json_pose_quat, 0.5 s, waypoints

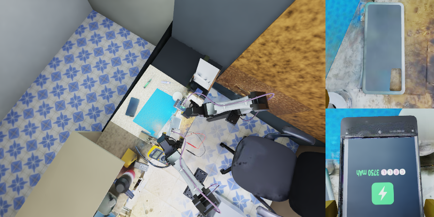R 349 -101 85, 53 1 -85, 1 -100 0, 70. L 321 114 100, 16 -54 -83, -95 -30 1, 93. Camera 389 137 1120, 9 -14 -99, -84 -54 0
{"right": {"position": [0.349, -0.101, 0.085], "rotation": [0.002, -0.961, -0.002, -0.278], "gripper": 0.070}, "left": {"position": [0.321, 0.114, 0.100], "rotation": [0.178, 0.771, -0.566, 0.232], "gripper": 0.093}}

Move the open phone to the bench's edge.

{"right": {"position": [0.294, -0.152, 0.090], "rotation": [-0.014, -0.952, 0.056, -0.301], "gripper": 0.056}, "left": {"position": [0.327, 0.095, 0.082], "rotation": [0.178, 0.772, -0.565, 0.232]}}
